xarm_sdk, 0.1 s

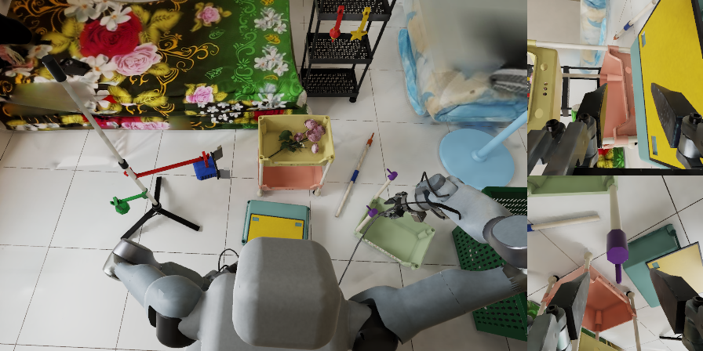R 426 -408 393, 18 30 -94, -87 49 -1, 52. L 311 27 185, 71 -68 -21, -23 6 -97, 37. Camera -48 40 1535, 45 1 -89, 6 -100 2
right.set_servo_cartesian([426.4, -407.7, 392.7, -179.7, 20.5, -119.2])
right.set_gripper_position(435)
left.set_servo_cartesian([310.5, 26.9, 184.6, -102.3, -6.6, -132.3])
left.set_gripper_position(308)

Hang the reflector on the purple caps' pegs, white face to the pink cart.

right.set_servo_cartesian([426.7, -407.8, 392.6, -179.6, 20.6, -119.3])
left.set_servo_cartesian([305.6, 32.7, 166.7, -99.5, -4.2, -133.1])
left.set_gripper_position(305)
